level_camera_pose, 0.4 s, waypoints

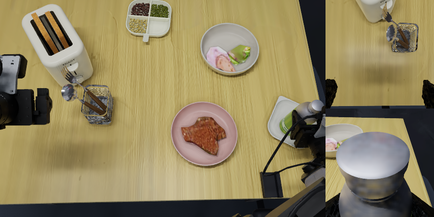R 397 755 279, -4 35 94, 100 0 4, 62. L -282 565 230, 1 89 45, 100 -1 0, 94. Camera 873, 0 93 36, 100 0 0
R599689320496535594600500504062 L430641308501589545600499500094

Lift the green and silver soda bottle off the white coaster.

R597664319495539592600502505021 L433643308508586550600495492094
